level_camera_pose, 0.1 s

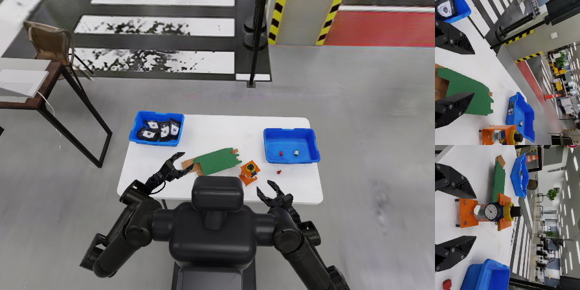R 235 1213 454, -50 24 83, 86 1 51, 67. L -159 1093 550, 61 36 70, 65 27 -71, 68. Camera 1323, -1 86 50, 100 1 0
R559803364450524583586501551067 L460773388561536570565527429068

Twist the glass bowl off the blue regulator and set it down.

R554807369448525582585500553066 L465774387565541564557529423068
